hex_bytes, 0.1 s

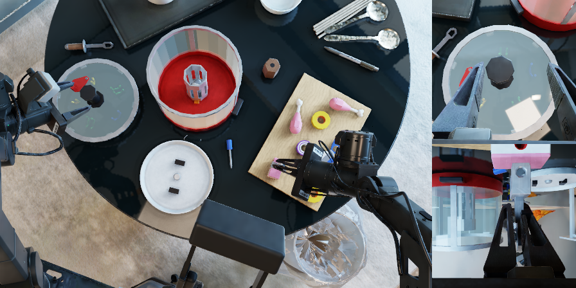R 140 869 93, -71 66 26, -34 0 -94, 7. L -294 808 233, 63 59 50, 61 1 -79, 60. Camera 960, 0 99 16, 100 0 0

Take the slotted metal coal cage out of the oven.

800800800800800800FFF8BF83C7D78027ED7F856B
